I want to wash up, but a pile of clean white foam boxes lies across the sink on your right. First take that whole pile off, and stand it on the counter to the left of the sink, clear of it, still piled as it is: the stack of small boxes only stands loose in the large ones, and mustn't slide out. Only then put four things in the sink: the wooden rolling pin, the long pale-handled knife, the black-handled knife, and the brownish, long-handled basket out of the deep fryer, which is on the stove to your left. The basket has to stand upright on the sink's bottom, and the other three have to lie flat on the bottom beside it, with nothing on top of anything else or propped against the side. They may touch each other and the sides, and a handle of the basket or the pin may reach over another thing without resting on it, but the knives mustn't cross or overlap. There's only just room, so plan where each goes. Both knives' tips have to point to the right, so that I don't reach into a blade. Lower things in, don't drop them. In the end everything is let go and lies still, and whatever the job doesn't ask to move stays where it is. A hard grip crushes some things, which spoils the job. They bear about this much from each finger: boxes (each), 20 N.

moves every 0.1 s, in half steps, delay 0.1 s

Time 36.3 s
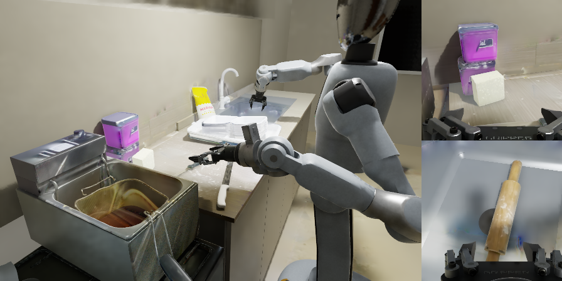C522 R574623688498585552598513484064e664546629 L488597467425527561564504577101e623607385

R464426417500466500500
R462432413500464500500
R466446421500468500495e511482497
R469458435503472500495e507482498
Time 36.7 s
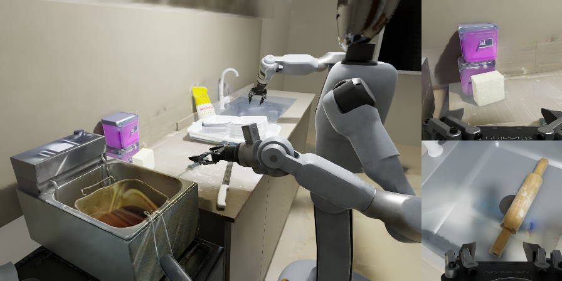C522 R567609671486586549599512508063e669544628 L488597467425527561564504577101e623607385

R472466441501474499500
R474468436501474499500
R474466439501474499500
R471468439501474499500
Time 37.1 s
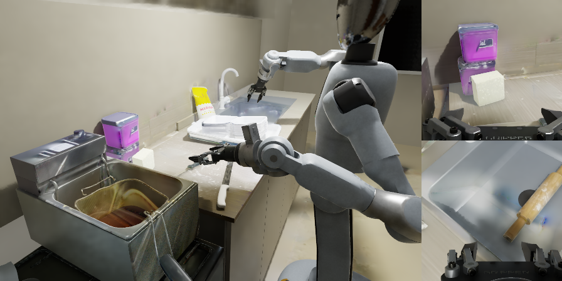C522 R562603658478586547596510527060e669542628 L488597467425527561564504577101e623607385

R470470441503474500495
R469472435503472500495
R472474441500474500500
R470476441500474500500
